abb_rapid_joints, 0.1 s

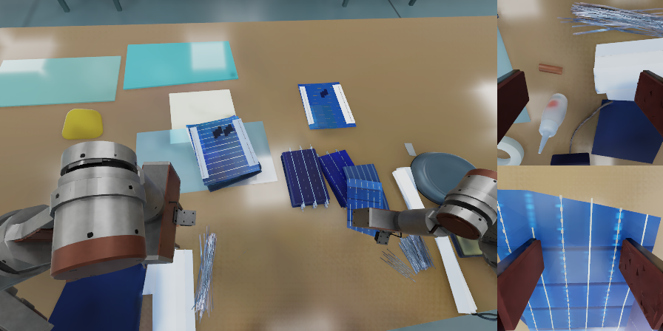R joints 138 -70 -134 -93 36 106 -127, 452 -256 23, 22 -4 -97, 17 99 -1, 51. L joints -129 -76 148 -117 -47 119 13, 420 249 168, 1 -1 -100, -100 0 -1, 71. Camera 311 125 676, 44 -6 -89, -4 -100 5
T_ROB_R: MoveAbsJ [137.6,-70.0,-134.2,-92.8,36.3,106.2,-127.1], vmax, fine, tool0;
T_ROB_R: g_MoveTo 50.6;
T_ROB_L: MoveAbsJ [-129.2,-76.1,148.2,-117.3,-46.6,119.3,13.2], vmax, fine, tool0;
T_ROB_L: g_MoveTo 70.9;

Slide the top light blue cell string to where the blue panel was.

T_ROB_R: MoveAbsJ [137.8,-70.2,-134.5,-92.4,36.2,106.1,-127.3], vmax, fine, tool0;
T_ROB_R: g_MoveTo 49.8;
T_ROB_L: g_MoveTo 69.7;
